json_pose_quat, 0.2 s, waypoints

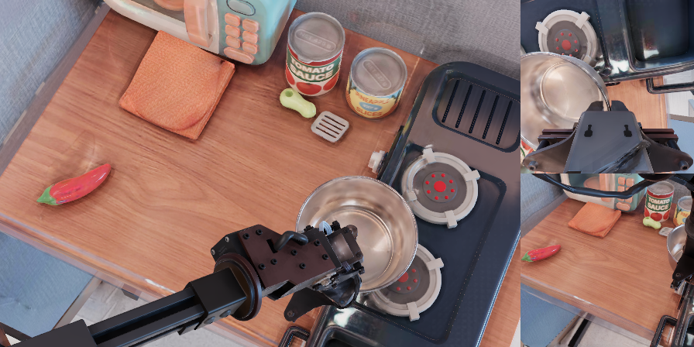R 253 -142 111, 21 -4 -98, -96 19 -22, 8. Camera 38 -182 854, 35 18 -92, 45 -89 0
{"arm": {"position": [0.253, -0.142, 0.111], "rotation": [0.071, -0.631, 0.768, -0.083], "gripper": 0.008}}

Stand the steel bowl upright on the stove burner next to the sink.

{"arm": {"position": [0.257, -0.172, 0.115], "rotation": [0.063, -0.566, 0.817, -0.090], "gripper": 0.000}}
